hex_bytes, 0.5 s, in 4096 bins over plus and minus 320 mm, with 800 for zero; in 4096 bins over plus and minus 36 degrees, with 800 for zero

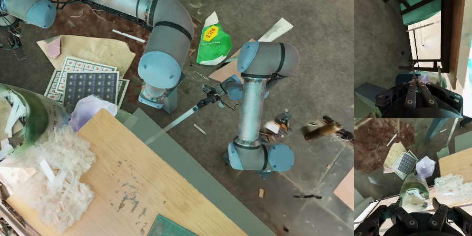R -590 784 394, -36 92 -15, 48 4 -88, 88. L 114 1408 298, -77 42 -48, -37 -91 -20, 4. Camera 1968, 0 99 17, 100 0 0

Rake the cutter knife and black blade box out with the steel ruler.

80080080080080080000B7E27CF89783E84B7E0FFE
